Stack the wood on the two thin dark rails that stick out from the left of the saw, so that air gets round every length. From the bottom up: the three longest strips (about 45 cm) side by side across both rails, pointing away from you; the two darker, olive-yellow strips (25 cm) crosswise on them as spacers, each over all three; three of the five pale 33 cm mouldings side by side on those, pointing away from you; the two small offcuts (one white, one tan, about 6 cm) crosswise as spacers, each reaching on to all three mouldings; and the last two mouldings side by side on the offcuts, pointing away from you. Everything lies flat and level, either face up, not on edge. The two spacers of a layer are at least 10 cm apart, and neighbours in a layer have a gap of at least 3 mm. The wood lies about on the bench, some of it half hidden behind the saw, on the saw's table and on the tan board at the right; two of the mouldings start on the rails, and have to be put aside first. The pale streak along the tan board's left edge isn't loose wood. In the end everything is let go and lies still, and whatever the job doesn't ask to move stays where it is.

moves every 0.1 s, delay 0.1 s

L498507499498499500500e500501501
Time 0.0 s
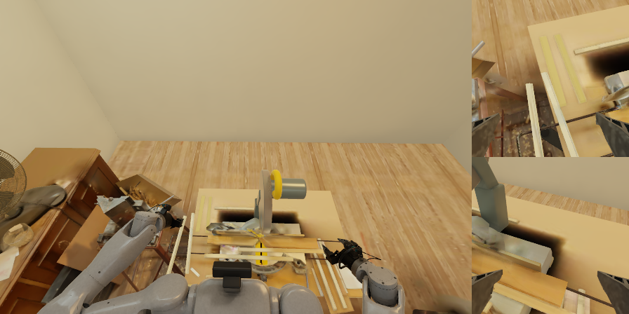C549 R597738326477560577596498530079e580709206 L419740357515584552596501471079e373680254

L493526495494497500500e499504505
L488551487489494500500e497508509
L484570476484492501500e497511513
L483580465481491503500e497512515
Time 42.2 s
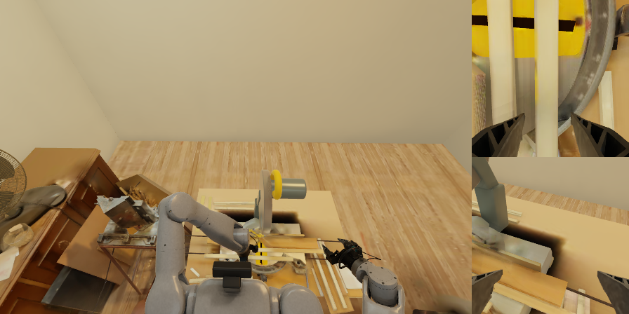C549 R597738326477560577596498530079e580709206 L504791325514599499495500400038e440672335

L500505501
L500505501
L499505501
L499504500
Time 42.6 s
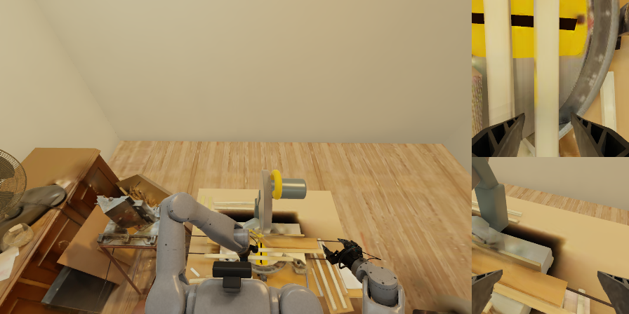C549 R597738326477560577596498530079e580709206 L504792325514599499495500400038e440673335

L499502500
hold
hold
hold
L499501501500500500462
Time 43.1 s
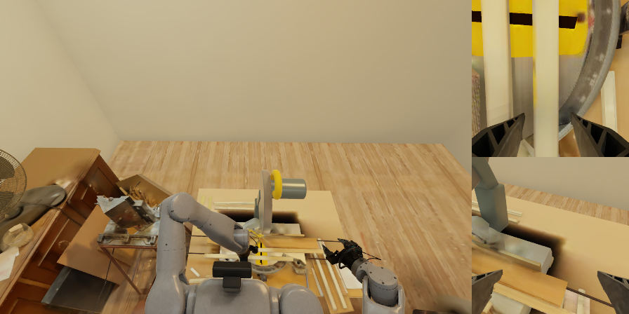C549 R597738326477560577596498530079e580709206 L504793325514599499495500400038e440674335

L499500501500500500462
L499500500500500501476
L499500499500500501481
L499500499500500500481
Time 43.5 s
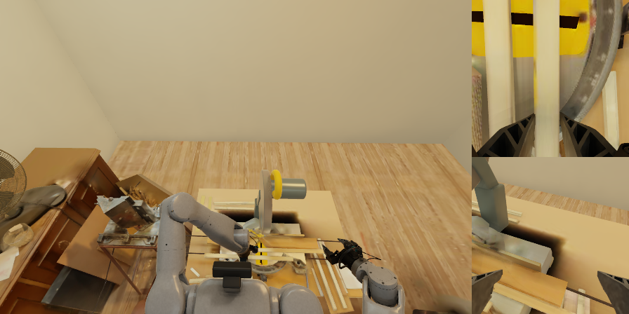C549 R597738326477560577596498530079e580709206 L504793325514599499495500400020e440673335

L499500499500500500481
L498489500
L496477500500499501490
L482468501500494501490
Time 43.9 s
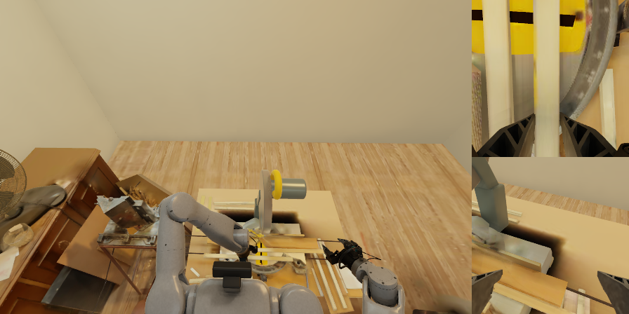C549 R597738326477560577596498530079e580709206 L503791325513599499495500400020e439671334

L468466501500490502490
L460465502501487503490
L459465502501486503490
L459465503501486503490e464463467
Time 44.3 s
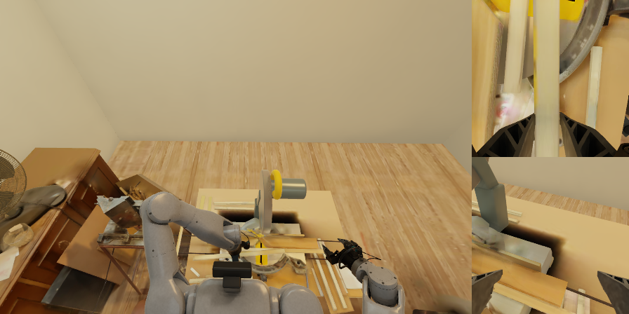C549 R597738326477560577596498530079e580709206 L490777324510600500510499401020e427660327

L460465505502485502490e466463461
L461464507503484502490
L461464507502483502490
L465466508503483501490
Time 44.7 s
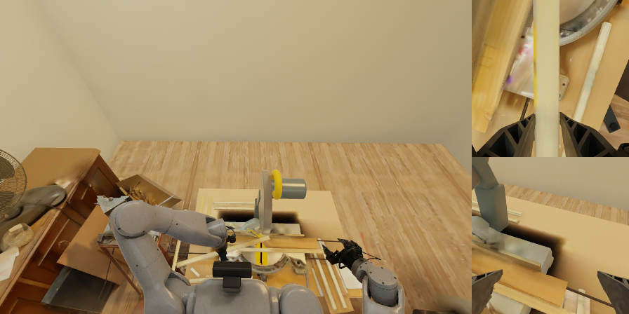C549 R597738326477560577596498530079e580709206 L473764324505600503532501405020e413648312

L469467509503482501490e478477450
L472469510503482500490e488477451
L472470512504482501490
L476473511503482500490
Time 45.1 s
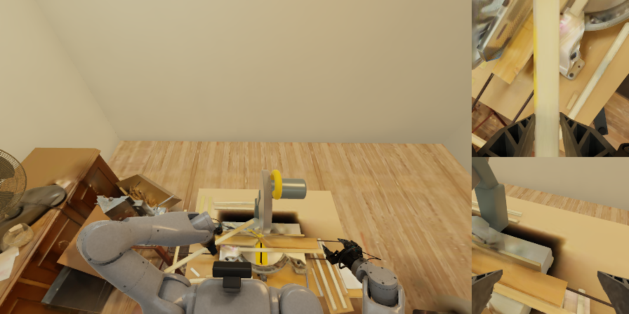C549 R597738326477560577596498530079e580709206 L461751327503600507555504417020e404640294

L479474513503483499490
L482475514503482499490e509483463
L484476514503482499490e518480464
L488486510503490500490
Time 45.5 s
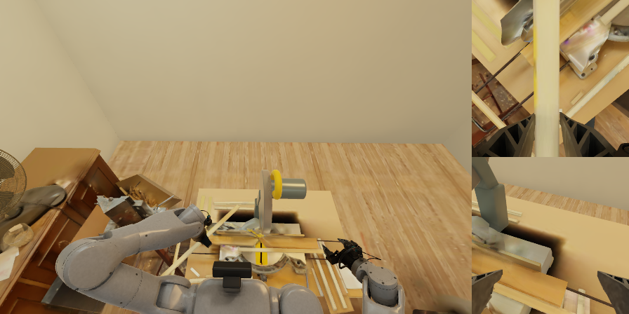C549 R597738326477560577596498530079e580709206 L453741331502599510574505433020e404636280

L495495504502497500490
hold
hold
L499504505500498498490e496503506
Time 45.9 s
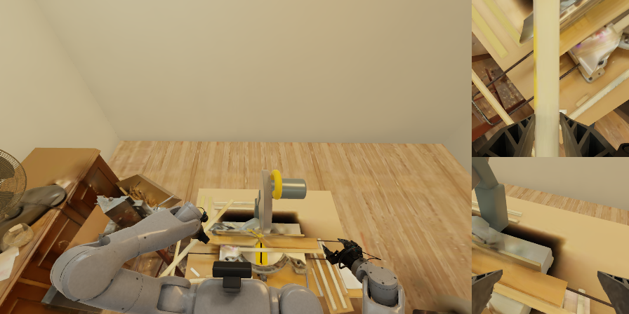C549 R597738326477560577596498530079e580709206 L450739332501599512578507438020e405634276

L496517519501494494490e484514518
L488537532503487490490e470529533
L475559533501479489490e460545539
L460579522498473491490e457558536
